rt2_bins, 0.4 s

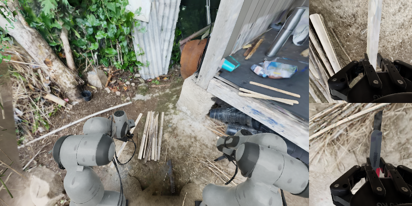R 348 -505 68, 0 -1 -100, 92 38 0, 25. L 479 285 81, 0 0 -100, 33 94 0, 25. Camera -87 36 1141, 68 2 -74, 2 -100 -1

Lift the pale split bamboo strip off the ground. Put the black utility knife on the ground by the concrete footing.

0 187 192 128 129 129 193 254 141 120 134 128 127 47 255
